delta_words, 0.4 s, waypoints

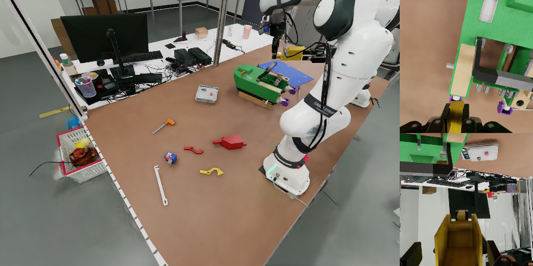R 598 374 960, -89 26 37, -38 0 -93, 78. L 464 410 1008, 24 97 -10, 37 0 93, 16. Camera 752, 5 74 67, 100 -7 0

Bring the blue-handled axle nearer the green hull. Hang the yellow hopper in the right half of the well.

R left 18 down 4 away 2 tipleft 1 open 1 L right 0 close 16
